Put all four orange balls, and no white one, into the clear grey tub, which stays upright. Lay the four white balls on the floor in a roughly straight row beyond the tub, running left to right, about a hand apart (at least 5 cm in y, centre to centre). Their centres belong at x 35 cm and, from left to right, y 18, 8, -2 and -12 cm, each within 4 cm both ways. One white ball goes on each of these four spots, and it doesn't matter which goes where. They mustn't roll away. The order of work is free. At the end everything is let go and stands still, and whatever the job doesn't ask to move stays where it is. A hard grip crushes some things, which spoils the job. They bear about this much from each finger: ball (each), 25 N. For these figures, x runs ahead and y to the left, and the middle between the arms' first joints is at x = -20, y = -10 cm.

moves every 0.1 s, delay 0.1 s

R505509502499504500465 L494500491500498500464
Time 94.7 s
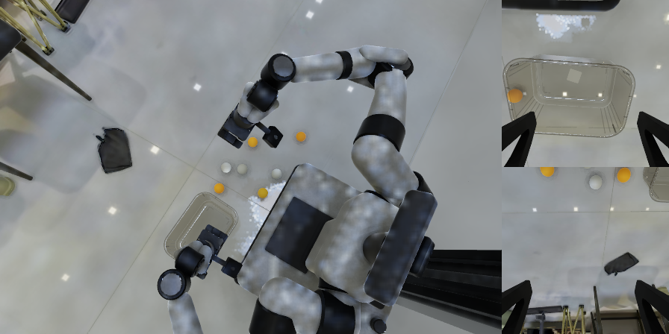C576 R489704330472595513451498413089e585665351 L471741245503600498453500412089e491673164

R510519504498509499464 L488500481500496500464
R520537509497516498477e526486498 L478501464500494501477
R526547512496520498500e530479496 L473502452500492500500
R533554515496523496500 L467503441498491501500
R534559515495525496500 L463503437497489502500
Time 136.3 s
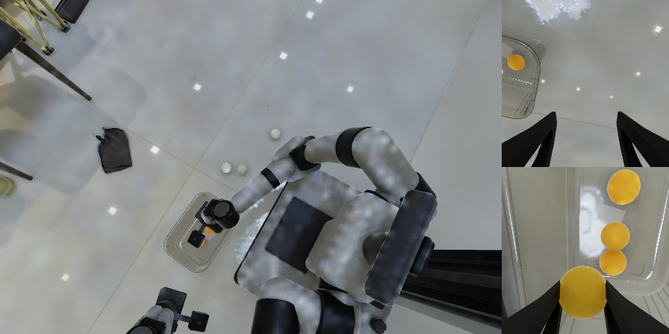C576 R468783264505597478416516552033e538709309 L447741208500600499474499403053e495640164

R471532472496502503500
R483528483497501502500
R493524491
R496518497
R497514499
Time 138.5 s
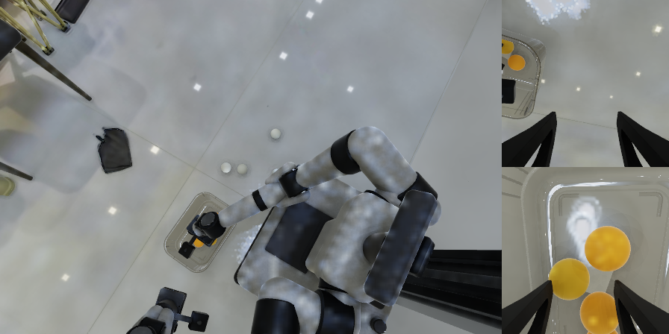C576 R459796255499597474416513553053e535713296 L447741208500600499474499403053e495640164

R512464520500501503500
R522463534500501502500
R529464541500501501500
R531466547500500501500
R532469548500500501500
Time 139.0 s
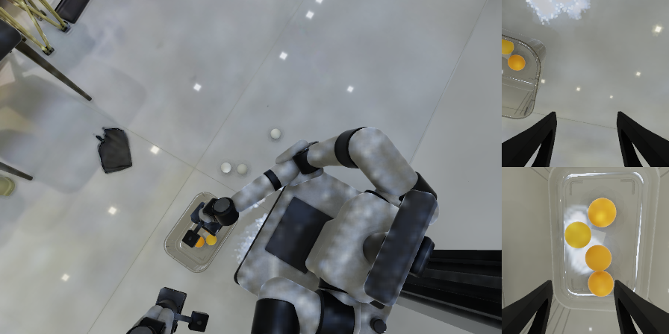C576 R467775269492596473416508553053e547712314 L447741208500600499474499403053e495640164

R535476551500501500500
R535482554500501501500
R537493555499501501500
R539502554499500501500
R543515552499500500500
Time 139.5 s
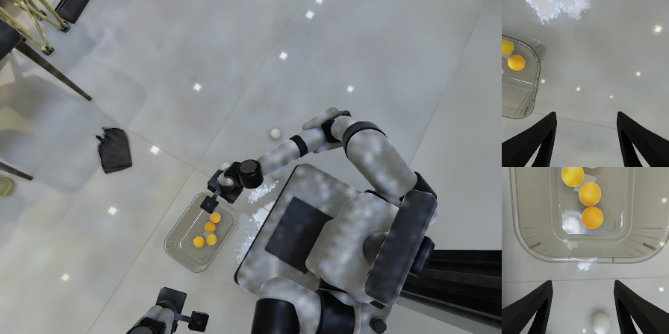C576 R481766294486595472416504554053e567705333 L447741208500600499474499403053e495640164

R542521551499501500500
R541524549499501500500
R540526547498500501500
R539526546
R540526547499501501500
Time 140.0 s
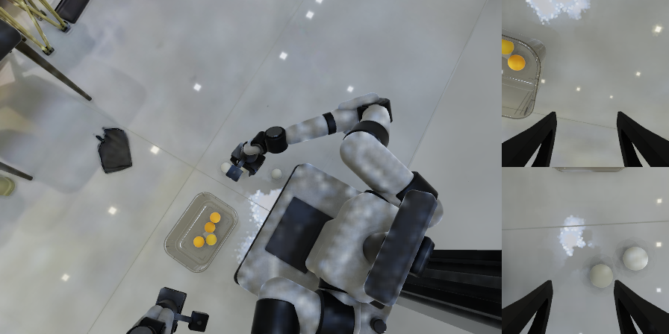C576 R497775319481593470416500554053e589699340 L447741208500600499474499403053e495640164

R540525548499501501500
R541524549499501500500
R540521550499501500500
R538519551499501501500
R538516551499500502500
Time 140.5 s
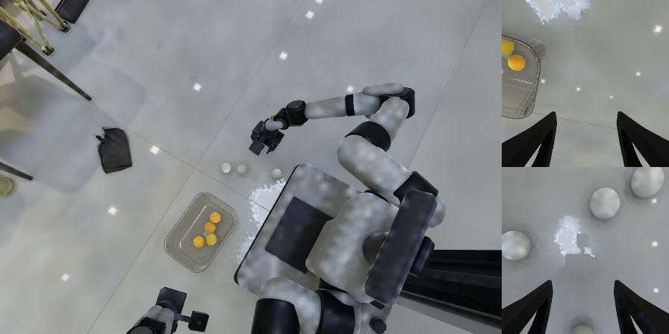C576 R514785344477592469416497554053e599692343 L447741208500600499474499403053e495640164

R538515550498501502500
R532511542
R527509535499501501500
R517505522
R514504517
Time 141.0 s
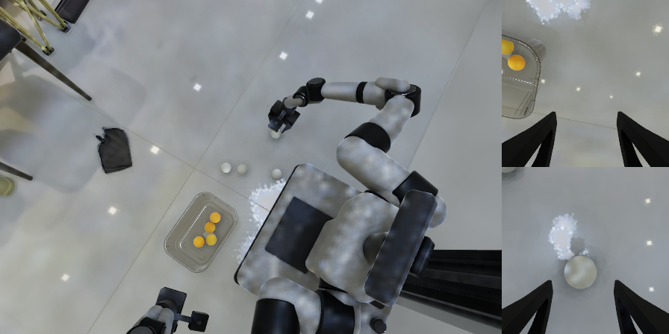C576 R528790366473591469417494555053e601690343 L447741208500600499474499403053e495640164

R506502504
hold
hold
hold
hold
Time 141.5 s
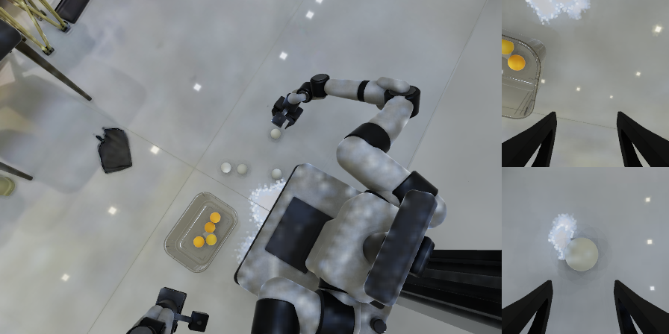C576 R529791367473591468417495555053e601691343 L447741208500600499474499403053e495640164

hold
hold
hold
R496512494
R492524488
R490530484
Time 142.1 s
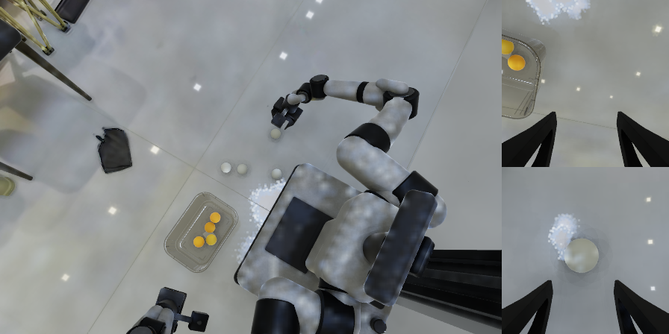C576 R528795366473591468417494555053e600694342 L447741208500600499474499403053e495640164

R490529485
R492520492
R493511495
R495504498500499501495
R498501500500500500495
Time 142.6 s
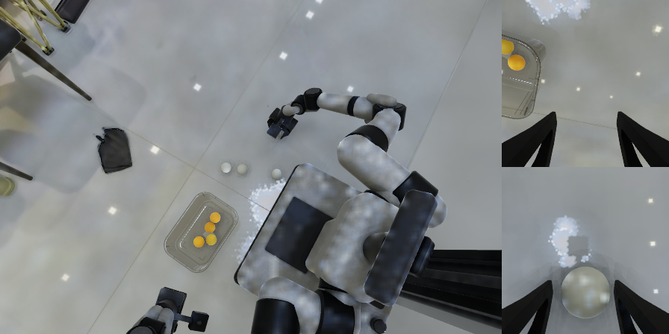C576 R525804361473590467417495555052e597703338 L447741208500600499474499403053e495640164

R500500501501500500494
R500499501501500500494
R500500501501500500495
R500500501501500500494
R500500501500500499494
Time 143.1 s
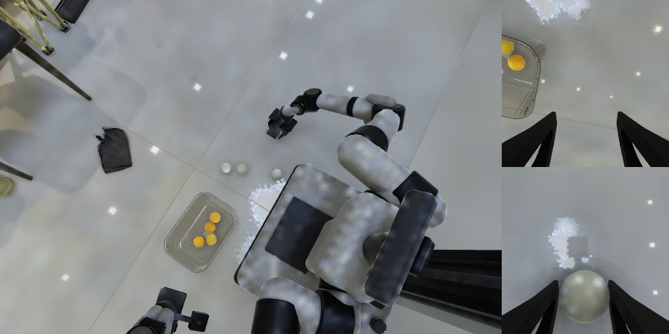C576 R525804361473590466417495555041e596703338 L447741208500600499474499403053e495640164

R500500501500500500494
R500500501500500500494
R500500501500500500494
R500500500500500500494
R500500500500500500495
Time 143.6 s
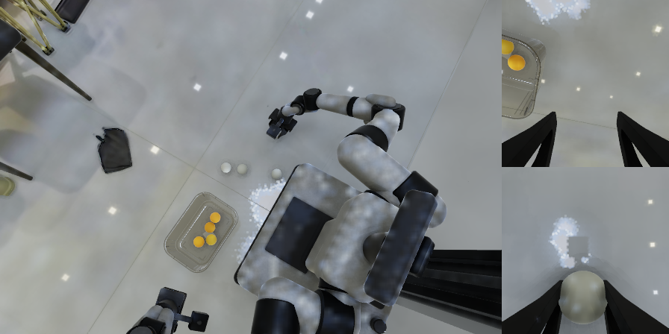C576 R525804361473590467417495555033e597703338 L447741208500600499474499403053e495640164

R500500500500500500495
R503491503500500500507
R505482507
R509472511
R511468513
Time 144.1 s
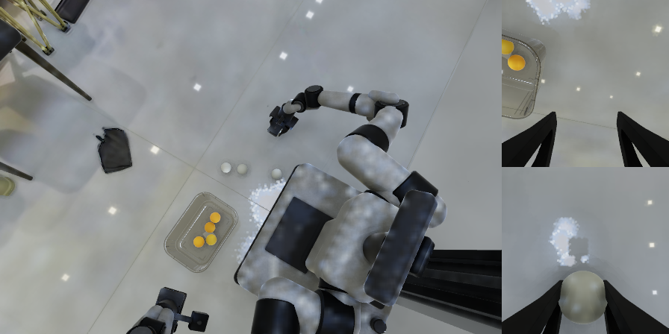C576 R526798363472590466416495555033e598699340 L447741208500600499474499403053e495640164

R509479510
R504493505
R501501498
R500502496
R499502496
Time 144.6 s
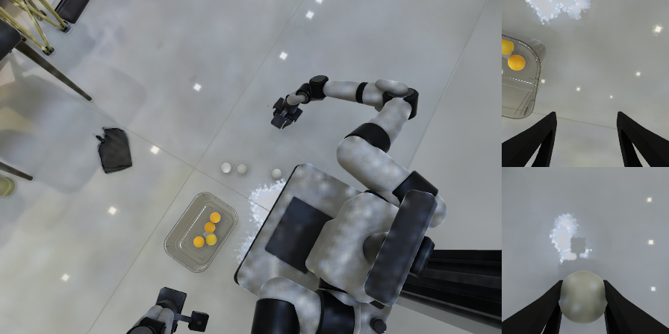C576 R529792367473591468416495554033e601692343 L447741208500600499474499403053e495640164

R499501496
R499501497
R500501498
hold
hold
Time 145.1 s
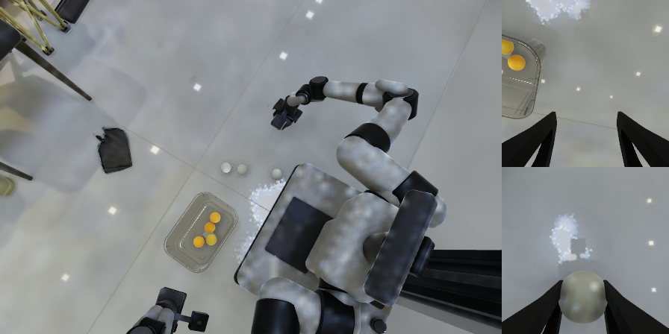C576 R529792366473590467416495555033e600693342 L447741208500600499474499403053e495640164

R490499495
R481497489500502501500
R463494478500503503500
R451491476500504504500
R442489472500504505500
R440490470500504505500
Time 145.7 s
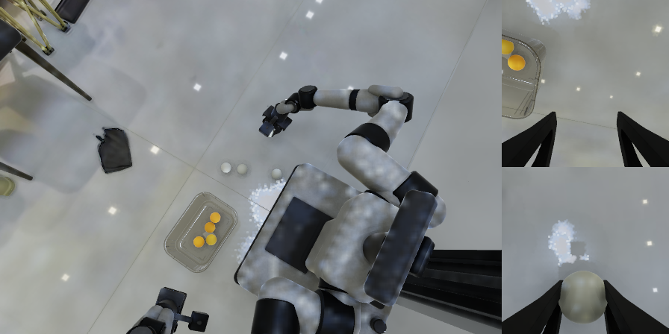C576 R513792355469589468421494561033e597698340 L447741208500600499474499403053e495640164

R438491468500505505500
R437491468500505505500
R436491468500505506500
R436492469500505506500
R437495469500506505500
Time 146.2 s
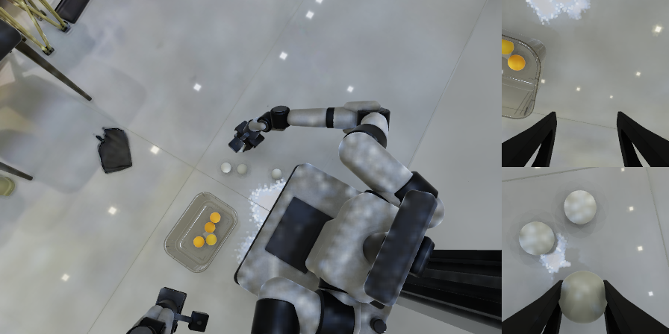C576 R484789338459586470428489568033e583709334 L447741208500600499474499403053e495640164

R439497470500506504500
R438498468500505505500
R437497469500505505500
R438498468500506505500
R437498467500506505500
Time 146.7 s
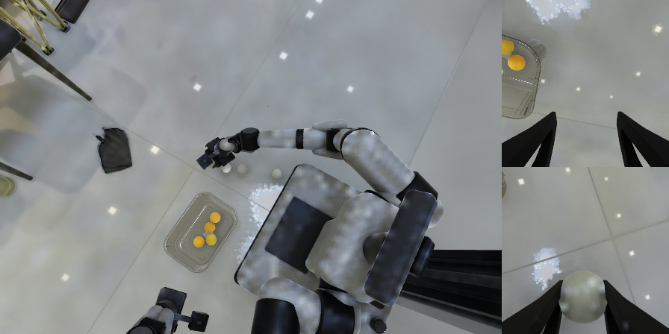C576 R456791323451584475436486576033e562716322 L447741208500600499474499403053e495640164

R438498466500505505500
R438498466499505504500
R447500471499504504500
R457503474500503505500
R477510480500501503500
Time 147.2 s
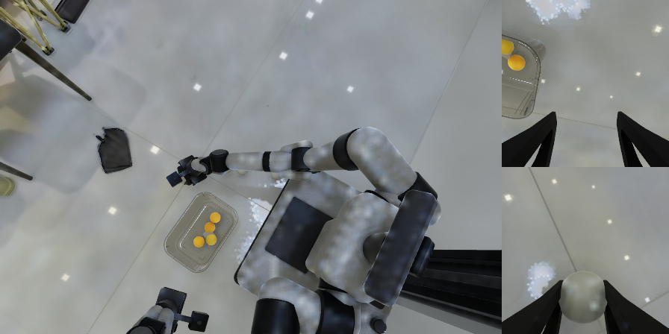C576 R431795308444581479444482581033e538714307 L447741208500600499474499403053e495640164

R492516483
R499515487
R500512488
R498507486
R502508484
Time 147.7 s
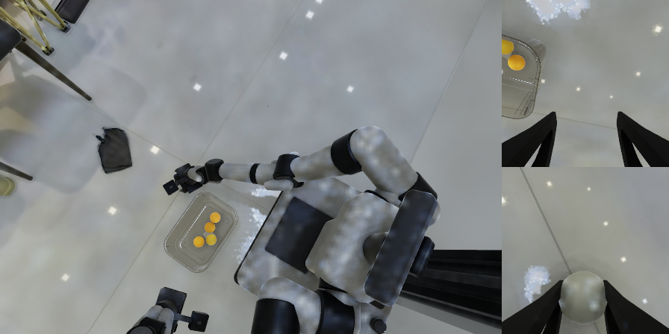C576 R429801304443580481445481582033e528709299 L447741208500600499474499403053e495640164

R504509486
R503506494
R501502496500500500521
R500500496499499500521
R501501501500500500514
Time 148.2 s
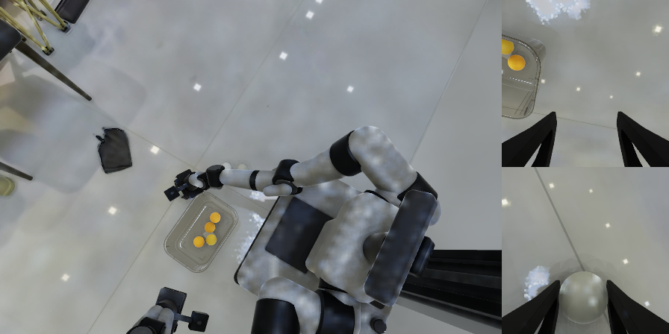C576 R430803299443580479444482581051e528711295 L447741208500600499474499403053e495640164

R502502503
R502502501
hold
hold
hold
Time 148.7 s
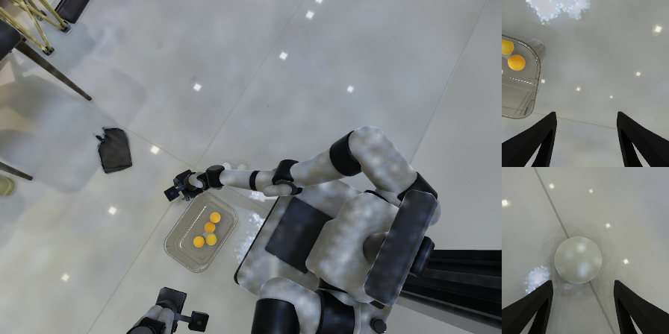C576 R430804299444580479445482582052e528711295 L447741208500600499474499403053e495640164

hold
hold
hold
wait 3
R500499505500500502500
R499498510501500504500
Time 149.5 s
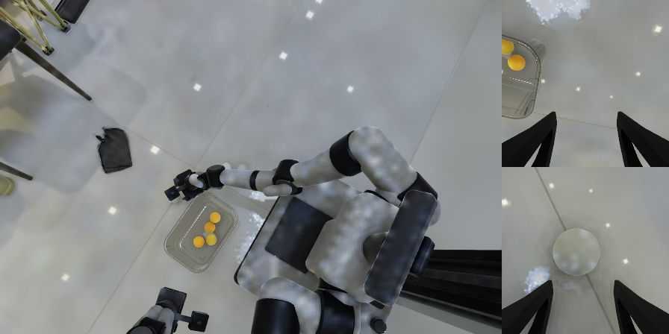C576 R431804300443580479444482581052e529711296 L447741208500600499474499403053e495640164

R500497514501500505500
R500496514501501505500
R501494515500501504500
R501493515500501504500
R503491514
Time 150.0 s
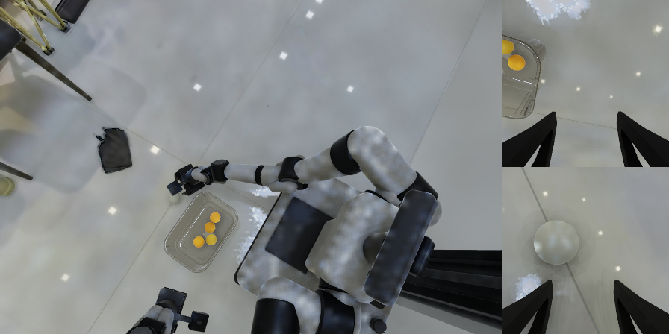C576 R430800306436574480446476581052e534715299 L447741208500600499474499403053e495640164

R506491512
R510490508
R513490508500500499500
R523489507500498499500
R531488508499497498500
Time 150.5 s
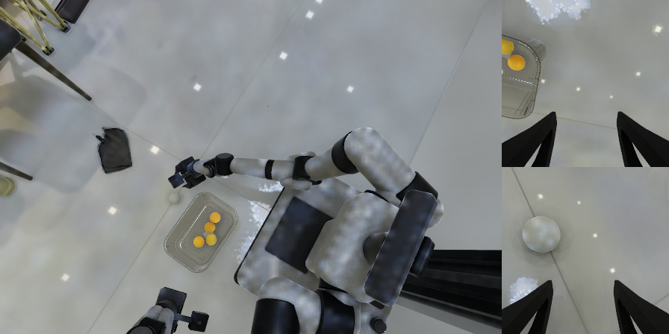C576 R433793311435573480446474580052e547721305 L447741208500600499474499403053e495640164

R547493511499490495500
R559497511499484492500
R566500513500481491500
R567500512499479491500
R566500510499478491500
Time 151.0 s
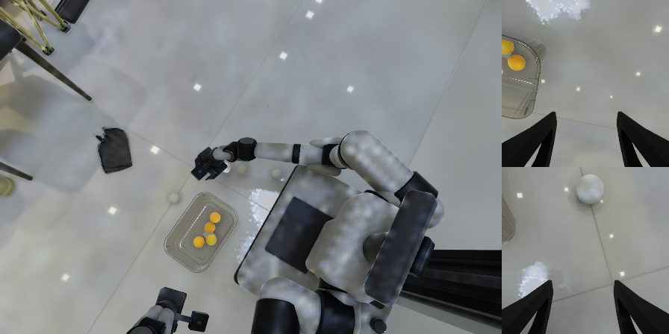C576 R460788315450579463424482562052e569723317 L447741208500600499474499403053e495640164

R565500512499479492500
R565500513499479492500e534483524
R565501514499479491500
R565503512499479491500
R564503511499479492500
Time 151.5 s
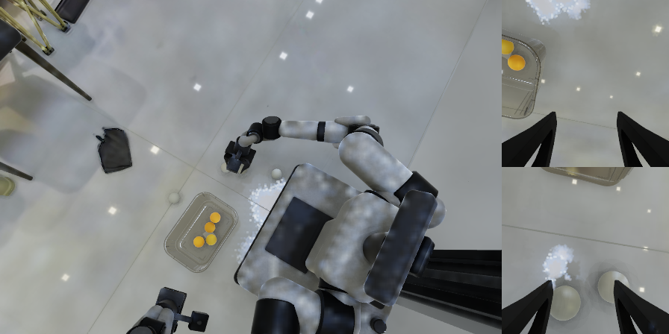C576 R491789320479583448404494529052e584715330 L447741208500600499474499403053e495640164

R563505513499479492500
R563506513499479492500
R554507513500483493500
R544506511500487494500
R531504506499491495500
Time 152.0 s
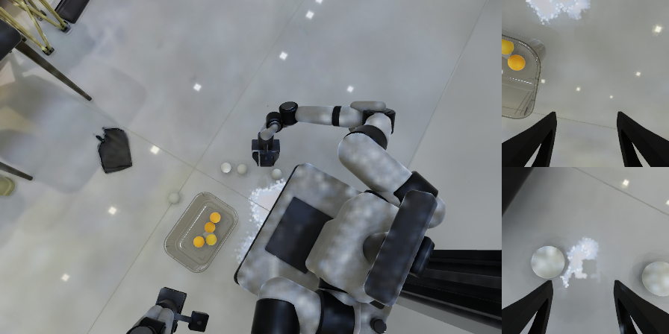C576 R518791326506584445400504495052e591707336 L447741208500600499474499403053e495640164

R523504504499493496500
R512502501499496498500e497493505
R504501500e497494504
R498498502
R495496504
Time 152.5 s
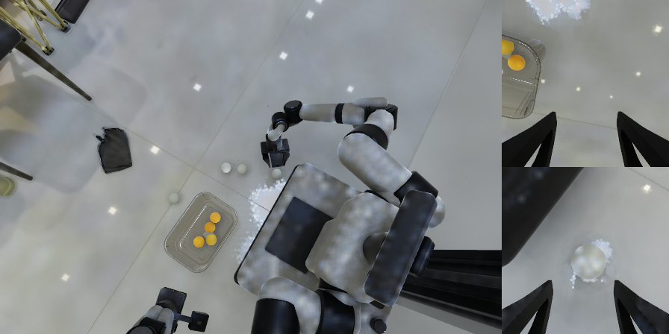C576 R526793326514582445401509488052e592704338 L447741208500600499474499403053e495640164

R496497503
R496498502
R496498502
R498499501
hold
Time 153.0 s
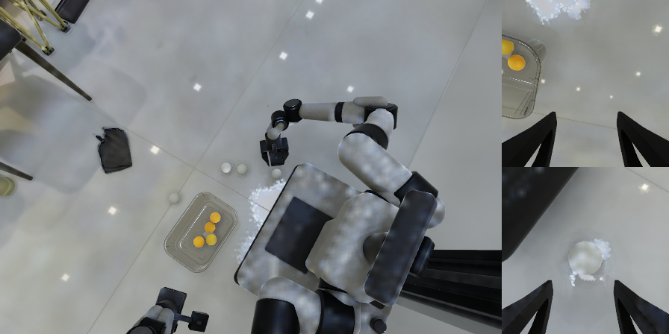C576 R525792326513582445401508488052e592704338 L447741208500600499474499403053e495640164

hold
hold
R501511493
R503522486
R504528480
R507528476
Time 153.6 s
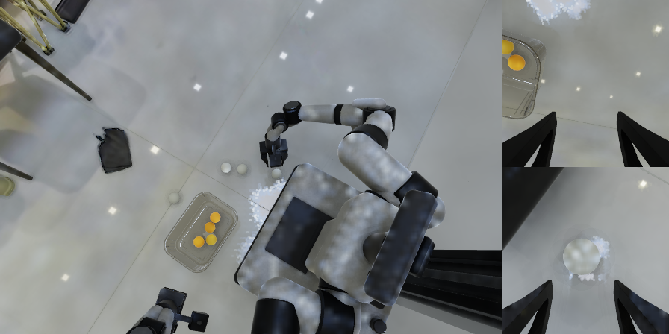C576 R525798324512583446401508490052e591707336 L447741208500600499474499403053e495640164

R506521481
R504513487
R502506493499499500495
R501503495500499500495
R501502497500499500494
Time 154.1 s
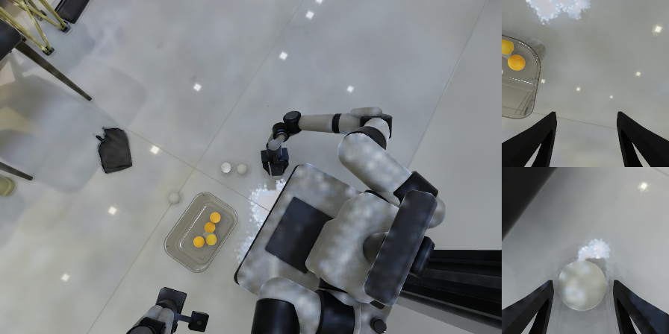C576 R526803320512583445401508490047e590711333 L447741208500600499474499403053e495640164

R501501497500499500494
R501501497500500500495
R501501497500500500494
R502501497500499499494
R502501498500499499494
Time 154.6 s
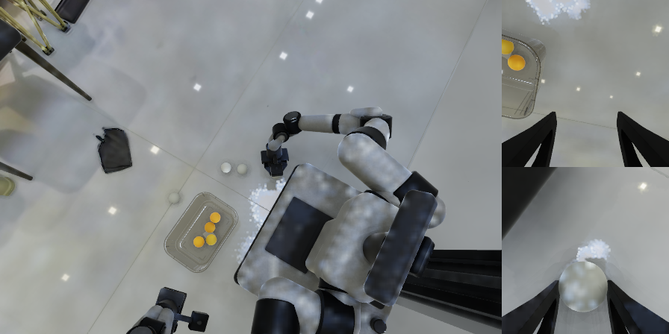C576 R526804319512583445401508489037e590711333 L447741208500600499474499403053e495640164

R501501500500500500494
R500500500500500500494
R500500500500500500494
R500500500500500500495
R500500500500500500495
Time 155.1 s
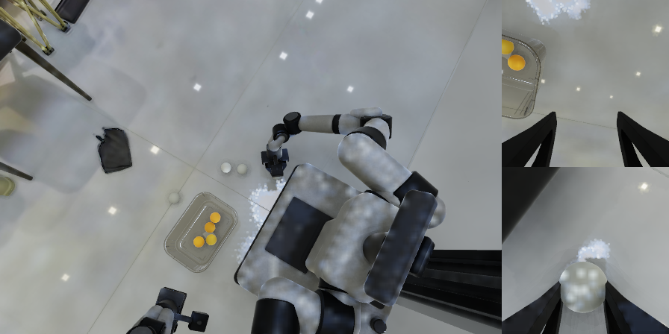C576 R526804319513583445401508489033e591710333 L447741208500600499474499403053e495640164

R499492505500500500507
R497484511
R496474518
R495469526
R495477520e498482514
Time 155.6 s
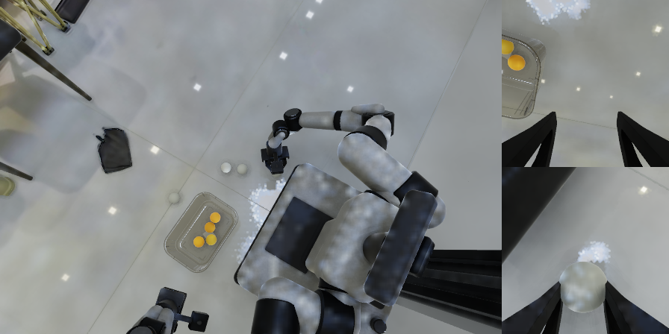C576 R525796323513582444401508489033e591708335 L447741208500600499474499403053e495640164

R497490511e497489508
R500498502
hold
hold
hold
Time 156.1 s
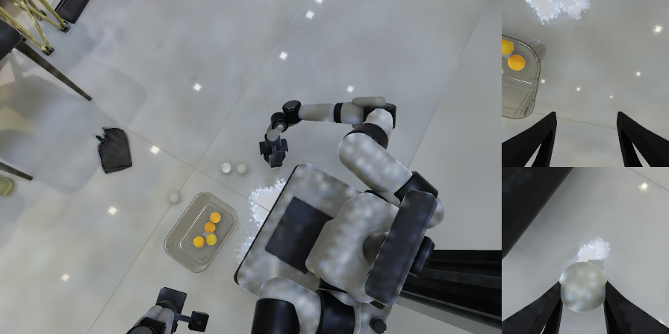C576 R524793325513583445401508488033e591704338 L447741208500600499474499403053e495640164

hold
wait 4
R490499500502502501500
R480498500504504502500
R462494499508505505500
R447490496510506507500
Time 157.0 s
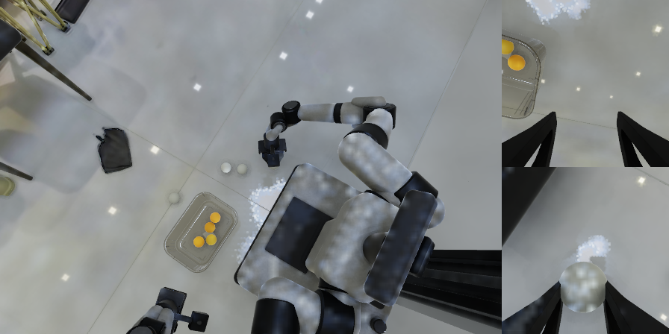C576 R519794327509586449400508496033e589705337 L447741208500600499474499403053e495640164

R437488495511508509500
R434488496512509509500
R432488496512509509500
R431487495512509509500
R430489495513509510500
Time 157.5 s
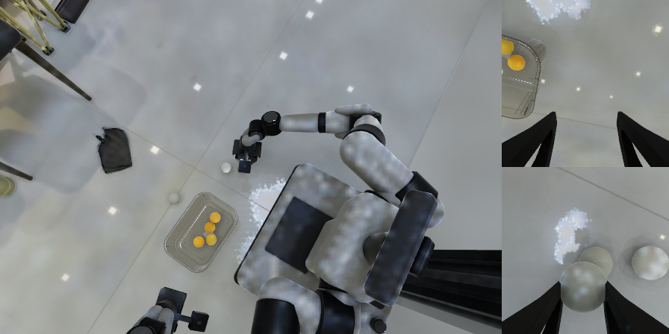C576 R489790326491595469401495513033e579711333 L447741208500600499474499403053e495640164

R431491495513509510500
R432495495512509509500
R431496495512509509500
R430497495512510509500
R430497494512510509500
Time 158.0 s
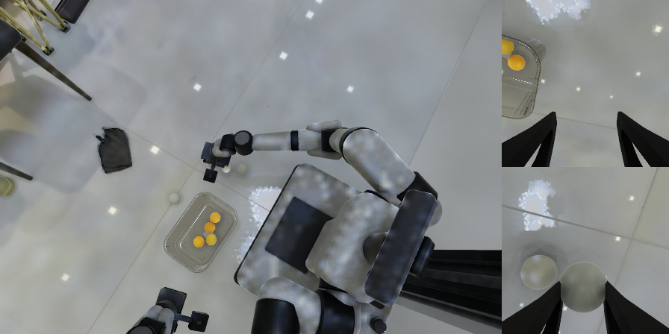C576 R458790326475597495406477526033e558715322 L447741208500600499474499403053e495640164

R436502492511508508500
R441505491510507508500
R464512491506505506500
R484516490503503504500
R500517491
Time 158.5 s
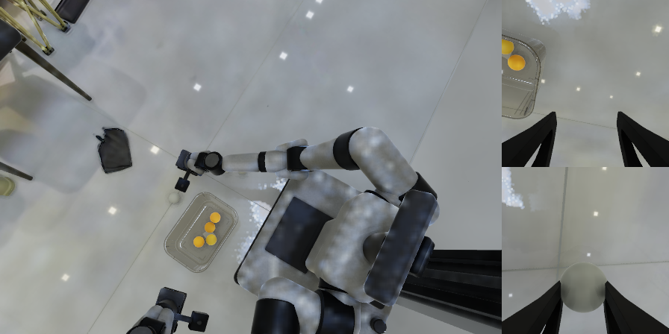C576 R438796324465593513413463532033e537712308 L447741208500600499474499403053e495640164

R510517492
R509512493
R508509495
R506506497
R504504497
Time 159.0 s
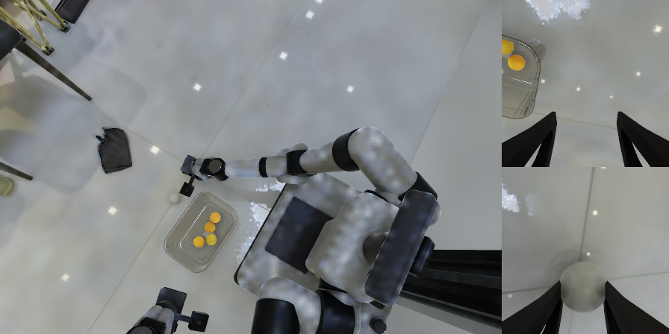C576 R442803322466593513413463532033e537714306 L447741208500600499474499403053e495640164

R502501498499500500521
R500500499499500500521
R499499499500500500514
R499499498
R499499499
